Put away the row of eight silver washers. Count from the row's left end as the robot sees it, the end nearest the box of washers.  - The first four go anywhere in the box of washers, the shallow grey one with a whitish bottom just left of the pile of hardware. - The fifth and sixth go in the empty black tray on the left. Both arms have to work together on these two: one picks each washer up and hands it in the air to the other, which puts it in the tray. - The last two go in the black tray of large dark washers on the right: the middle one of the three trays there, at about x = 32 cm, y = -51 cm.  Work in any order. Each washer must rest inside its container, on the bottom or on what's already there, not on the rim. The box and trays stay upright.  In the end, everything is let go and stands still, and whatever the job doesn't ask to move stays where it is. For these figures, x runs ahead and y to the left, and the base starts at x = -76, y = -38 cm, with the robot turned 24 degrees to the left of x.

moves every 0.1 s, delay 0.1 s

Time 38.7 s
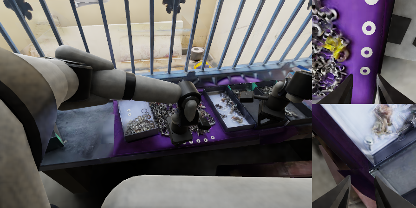C547 R599622343500600501547499588032e619542264 L517635328499600501520501402032e456543307

L502508497
L501506497
L501505497
L500506497
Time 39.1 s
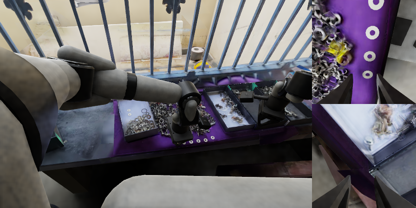C547 R599622343500600501547499588032e619542264 L518635329500600501521501402032e457543307

L500507496
L501506495
L501504496
L500503497
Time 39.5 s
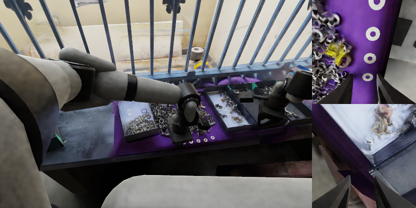C547 R599622343500600501547499588032e619542264 L518636329500600501521501402032e457544307

L500503497
L500503497
L500503496
L500502497
L500501498e502496501
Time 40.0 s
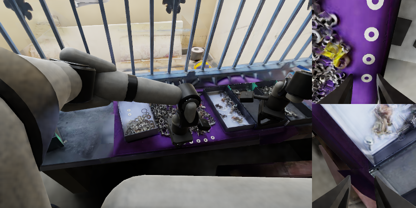C547 R599622343500600501547499588032e619542264 L518637328500600501521501402032e457544307

hold
hold
hold
hold
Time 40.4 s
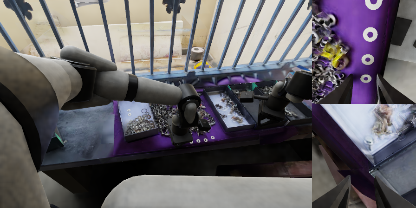C547 R599622343500600501547499588032e619542264 L518637328500600501520501402032e457543307

hold
L500501500
L500501500500500500478
L500501500500500500478
L500501500500500500489
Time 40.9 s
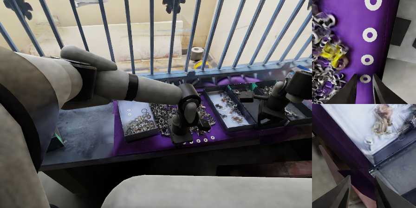C547 R599622343500600501547499588032e619542264 L518637328500600500521500402017e457543307

hold
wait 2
L499489500502499500506
L499477500503498500500
L495460504504498499500
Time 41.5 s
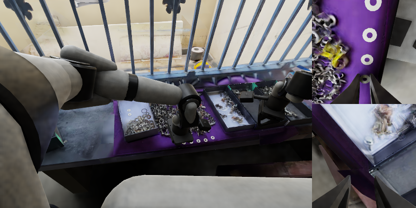C547 R599622343500600501547499588032e619542264 L518636327500600501521501402013e457542307

L489448516507497498500
L478463525507496499500
L471485528505497500500e483476491
L470494528505497500500e485482491
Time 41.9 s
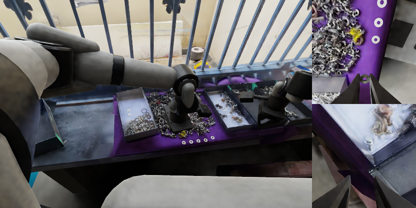C547 R599622343500600501547499588032e619542264 L516621331503600507524506403013e451534306

L480495519504498500500
L482496520504498499500
L478498524504498499500
L470498530505497500500
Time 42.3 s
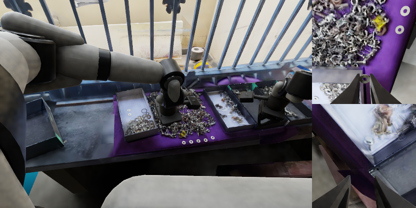C547 R599622343500600501547499588032e619542264 L507620340505599511527510404013e446529303

L477498520503497501500
L480497518503498500500
L477498523504498499500
L470497530505497499500
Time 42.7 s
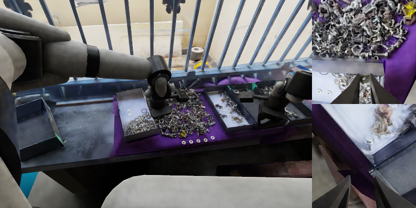C547 R599622343500600501547499588032e619542264 L500621347505599515530513405013e443527301

L477498520503498500500
L480498518503498500500
L477498523504498500500
L472498528505498500500
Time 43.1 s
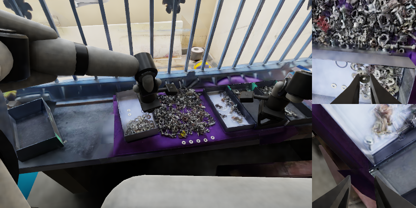C547 R599622343500600501547499588032e619542264 L491621357507598520533517407013e440526299

L479498519503498500500e491503496
L480499518503498499500e492506497
L478503522503497499500
L472504526504497499500
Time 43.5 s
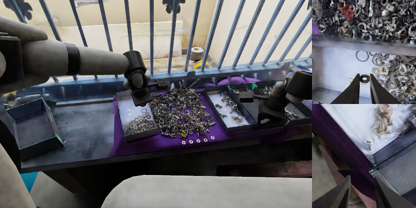C547 R599622343500600501547499588032e619542264 L482621366507597525535521409013e438527298

L480501518503498499500
L488509511
L493516509
L491518508501499500500
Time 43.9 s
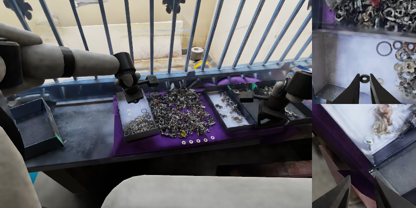C547 R599622343500600501547499588032e619542264 L475623372507596528538523410013e437528297

L498514506
L499509508
L499505507
L501505504
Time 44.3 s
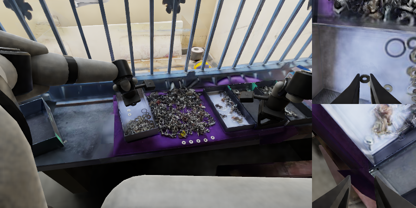C547 R599622343500600501547499588032e619542264 L471630374506596528539524411013e437533299

L502505502
L502506502
L501506503
L501505503
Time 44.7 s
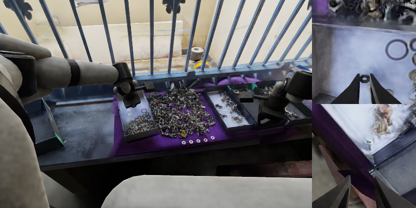C547 R599622343500600501547499588032e619542264 L471633374507596528538523411013e438535299

L501504503
L502501503501500500516
L502498503502500500516
L501497504502500500510
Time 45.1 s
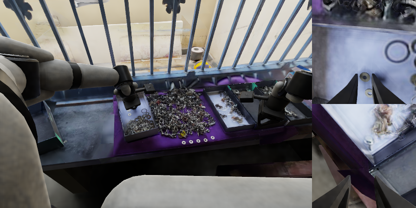C547 R599622343500600501547499588032e619542264 L471635374507596528538523411023e438536299

L501498503
L501498503
L502497502
L500498501
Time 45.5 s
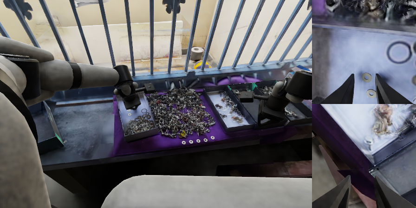C547 R599622343500600501547499588032e619542264 L471635375507596528539524411028e438536299

L499499502
hold
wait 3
L500488499498501501500
L501476499497502501500
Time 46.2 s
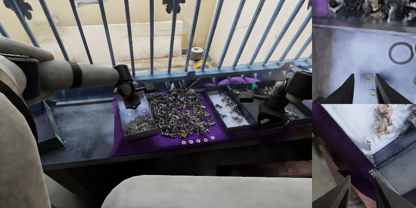C547 R599622343500600501547499588032e619542264 L472634375507596528539524411028e438535299

L512464491496503502500
L520459482495504502500
L528474475495504501500
L526492474495503502500
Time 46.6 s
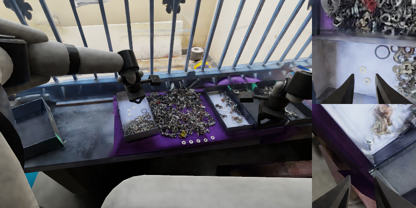C547 R599622343500600501547499588032e619542264 L479621372507597524533521408028e439528299

L525502472495502502500
L518502481496502501500
L522500482497503500500
L523501477496502501500
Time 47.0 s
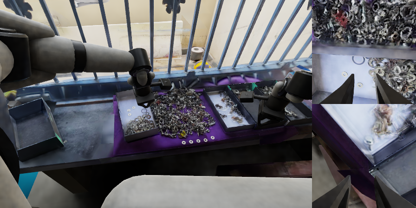C547 R599622343500600501547499588032e619542264 L486620364506598520530517406028e440526299

L528501472495503501500
L522501482496503501500e505507505
L520501482496503501500e505508505
L523502478496502501500
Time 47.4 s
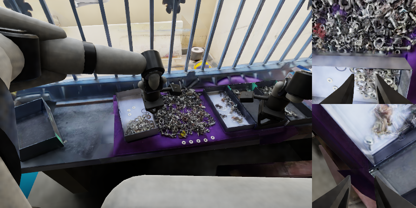C547 R599622343500600501547499588032e619542264 L494620356504599515527514405028e443527301

L529501473495503501500
L524500481496503500500
L522500482497503500500
L524500478496502501500
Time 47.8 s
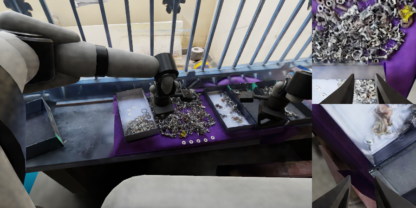C547 R599622343500600501547499588032e619542264 L503620348502599511523510403028e446530303

L530501472495503501500
L524500480497503500500
L521501480496503500500
L523501477495502501500
